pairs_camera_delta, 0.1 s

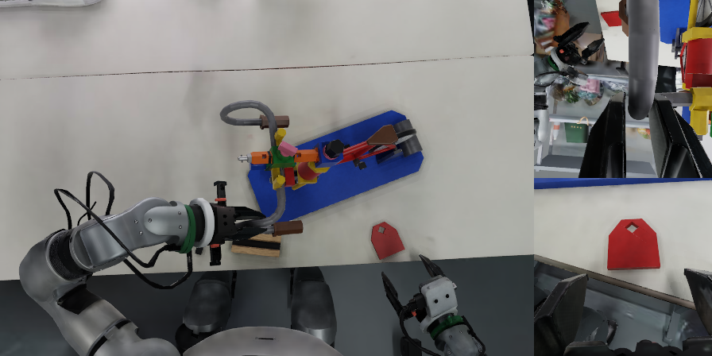R 248 164 805, -33 -65 68, 91 -41 6, 70. L -11 66 654, 80 5 60, -11 -97 23, 12. Camera 862, -1 -15 -99

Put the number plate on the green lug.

R: position x=-1 y=-1 z=+1 rotation rx=+0.0 ry=+0.1 rz=+0.0 grip=+1 | L: position x=+0 y=+0 z=+0 grip=-12
